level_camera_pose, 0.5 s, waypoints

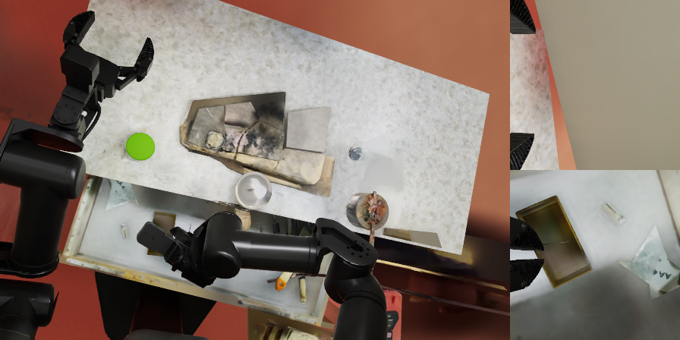R 11 1019 -157, -18 98 14, 57 -1 82, 10. L -91 758 313, 34 29 90, 93 4 -36, 105. Camera 860, 23 97 3, 97 -23 0
R503755211482598514557499582010 L477689328534529590593504464105

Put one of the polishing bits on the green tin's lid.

R538755205486589543595500531031
